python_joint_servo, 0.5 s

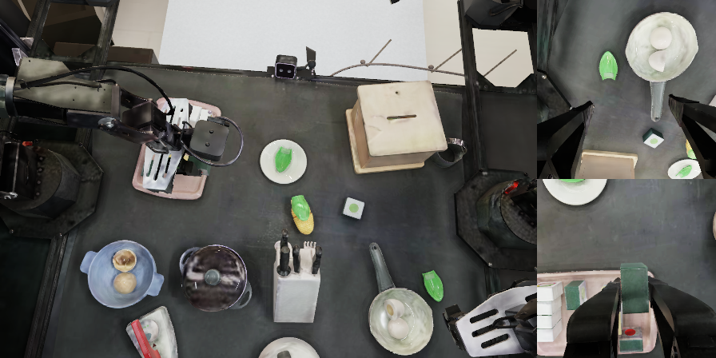R joints 9 -18 40 -6 47 17, -33 -147 129, 2 38 -92, 100 -10 -2, 20. L joints 45 -19 30 2 80 -70, 177 292 176, 1 2 -100, 39 -92 -1, 70. Camera 168 -21 748, -29 0 -96, -6 100 2
right.servo_j([0.157, -0.313, 0.692, -0.107, 0.816, 0.302])
right.gripper.move(0.020)
left.servo_j([0.779, -0.327, 0.519, 0.043, 1.400, -1.221])
left.gripper.move(0.070)

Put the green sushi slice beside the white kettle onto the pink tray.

right.servo_j([0.662, -0.298, 0.857, -0.403, 0.775, 0.995])
right.gripper.move(0.000)
left.servo_j([0.779, -0.328, 0.518, 0.043, 1.400, -1.219])
